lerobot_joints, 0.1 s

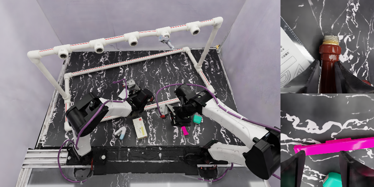R joints 34 71 50 -59 -20 -60, 160 -166 90, -4 37 -93, 99 10 0, 44. L joints -51 110 54 11 -42 -64, 353 18 30, 86 0 -52, 28 -85 46, 20. Camera -121 22 852, 51 1 -86, 0 -100 -1
{"right_j1.pos": 33.8, "right_j2.pos": 70.7, "right_j3.pos": 50.1, "right_j4.pos": -58.9, "right_j5.pos": -20.1, "right_j6.pos": -60.4, "right_grip.pos": 48, "left_j1.pos": -50.8, "left_j2.pos": 109.6, "left_j3.pos": 54.1, "left_j4.pos": 11.3, "left_j5.pos": -41.6, "left_j6.pos": -64.1, "left_grip.pos": 22}

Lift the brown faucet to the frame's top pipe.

{"right_j1.pos": 33.8, "right_j2.pos": 70.7, "right_j3.pos": 50.1, "right_j4.pos": -58.9, "right_j5.pos": -20.1, "right_j6.pos": -60.4, "right_grip.pos": 49, "left_j1.pos": -51.0, "left_j2.pos": 101.1, "left_j3.pos": 60.1, "left_j4.pos": 6.3, "left_j5.pos": -42.1, "left_j6.pos": -64.5, "left_grip.pos": 0}
